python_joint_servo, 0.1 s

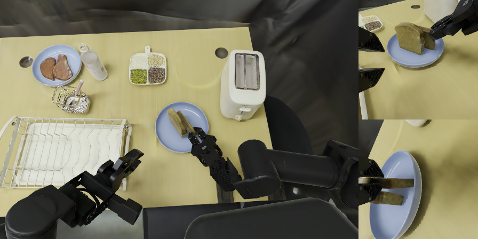R joints -36 -36 74 -125 105 -42 71, 366 9 86, 70 21 -69, -49 83 -25, 11. L joints -3 105 -55 -156 -24 30 -6, 276 198 156, 52 -42 -74, -62 41 -67, 29. Camera 154 73 844, 33 -2 -94, -6 -100 0
right.servo_j([-0.626, -0.627, 1.291, -2.182, 1.832, -0.733, 1.240])
right.gripper.move(0.011)
left.servo_j([-0.048, 1.827, -0.952, -2.716, -0.420, 0.516, -0.106])
left.gripper.move(0.029)

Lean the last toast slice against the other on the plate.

right.servo_j([-0.625, -0.632, 1.291, -2.182, 1.834, -0.731, 1.237])
right.gripper.move(0.009)
left.gripper.move(0.030)
